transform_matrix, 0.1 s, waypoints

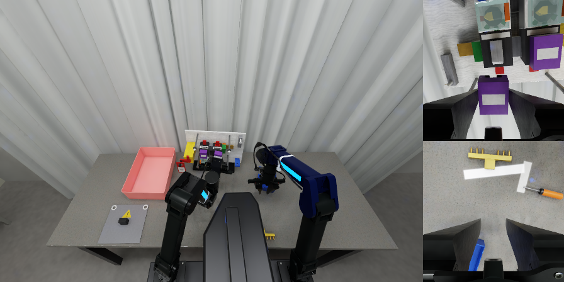R 308 -171 206, -20 3 -98, -2 100 3, 35. L 482 49 261, 99 -16 2, 16 98 11, 40. Camera -105 74 996, 70 1 -72, -1 -100 -1
right matrix: -0.979 -0.019 -0.202 0.308 -0.026 0.999 0.030 -0.171 0.201 0.035 -0.979 0.206; gripper: 0.035
left matrix: 0.037 0.162 0.986 0.482 0.108 0.980 -0.165 0.049 -0.993 0.113 0.018 0.261; gripper: 0.040

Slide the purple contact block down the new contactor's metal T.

right matrix: -0.980 -0.019 -0.200 0.308 -0.027 0.999 0.034 -0.172 0.200 0.038 -0.979 0.206; gripper: 0.036
left matrix: 0.030 0.113 0.993 0.498 0.021 0.993 -0.114 0.054 -0.999 0.024 0.027 0.269; gripper: 0.000
